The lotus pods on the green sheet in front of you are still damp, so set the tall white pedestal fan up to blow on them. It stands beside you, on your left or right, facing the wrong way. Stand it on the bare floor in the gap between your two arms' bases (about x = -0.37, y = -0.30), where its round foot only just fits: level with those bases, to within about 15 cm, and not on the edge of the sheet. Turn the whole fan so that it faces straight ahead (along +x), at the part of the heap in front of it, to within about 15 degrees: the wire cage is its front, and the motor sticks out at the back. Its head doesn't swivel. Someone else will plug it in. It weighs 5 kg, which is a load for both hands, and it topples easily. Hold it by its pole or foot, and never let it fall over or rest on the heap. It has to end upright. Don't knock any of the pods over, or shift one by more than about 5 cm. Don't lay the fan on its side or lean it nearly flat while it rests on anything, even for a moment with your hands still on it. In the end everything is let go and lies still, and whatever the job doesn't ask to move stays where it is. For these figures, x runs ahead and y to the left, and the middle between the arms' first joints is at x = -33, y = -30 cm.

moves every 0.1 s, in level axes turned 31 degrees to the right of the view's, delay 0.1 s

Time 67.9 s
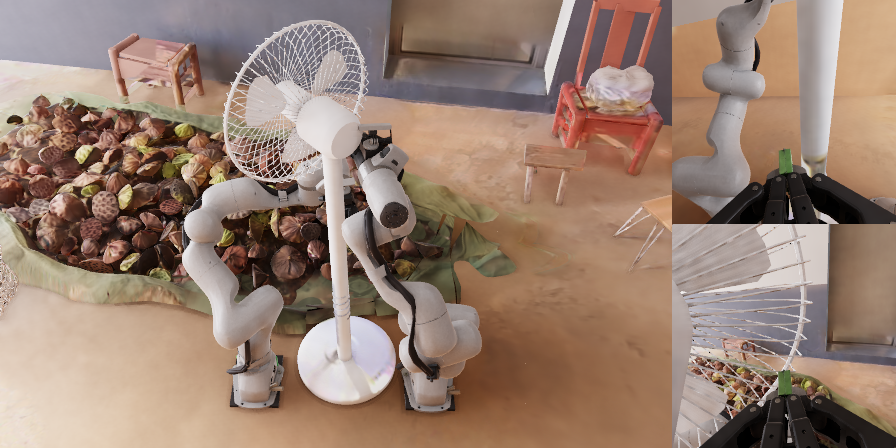C585 R381692213432505573573500568000e483793150 L385791203564515425424502435000e267806164

R509501502
R509500502
R509500502
R509500503
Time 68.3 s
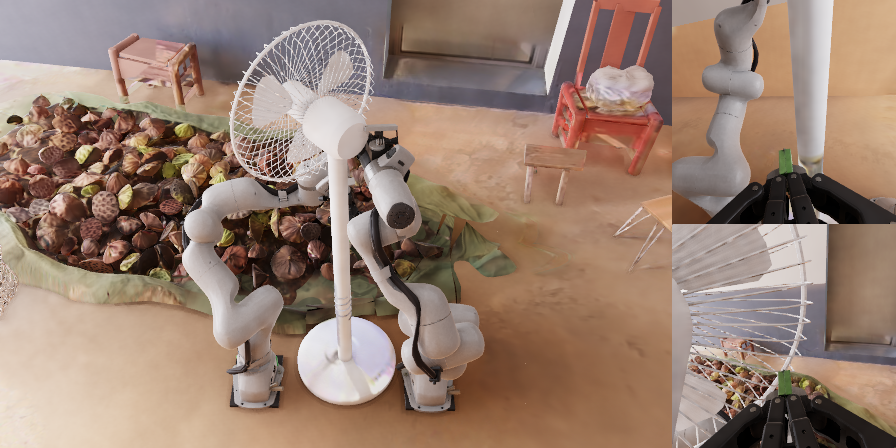C585 R384692215431505573573499569000e485794150 L385791203564515425424502435000e267806164

R509501504
R509501505
R509501506
R509501506
